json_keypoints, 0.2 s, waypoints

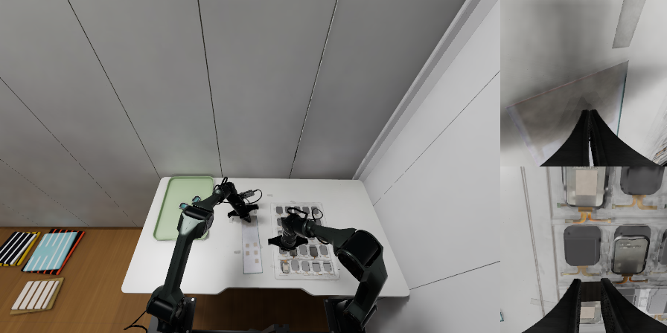R 236 -115 60, -6 -2 -100, 2 -100 2, 15. L 389 47 17, -25 -47 -85, 6 -88 47, 0. Camera -78 52 977, 65 0 -76, 1 -100 1
{"right": {"points": [243.0, -112.9, 179.9, 235.7, -98.1, 59.8, 236.3, -132.7, 60.5]}, "left": {"points": [419.5, 102.9, 118.5, 390.0, 38.1, 21.4, 388.9, 55.8, 12.0]}}

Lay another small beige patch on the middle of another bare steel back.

{"right": {"points": [247.3, -141.9, 184.8, 245.6, -126.8, 64.8, 245.6, -157.6, 64.8]}, "left": {"points": [417.1, 106.3, 106.8, 386.3, 43.0, 9.0, 384.9, 60.8, 0.0]}}
